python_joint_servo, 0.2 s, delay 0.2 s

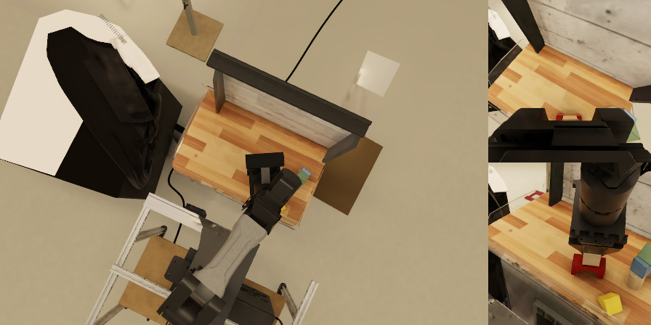R joints -14 87 52 -28 -23 -38, 322 -35 54, 50 28 -82, 49 -87 0, 26. Camera 243 -15 1251, 9 4 -100, 43 -90 0
arm.servo_j([-0.238, 1.516, 0.912, -0.490, -0.401, -0.656])
arm.gripper.move(0.026)

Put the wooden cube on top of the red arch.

arm.servo_j([-0.250, 1.485, 0.988, -0.609, -0.402, -0.671])
arm.gripper.move(0.052)
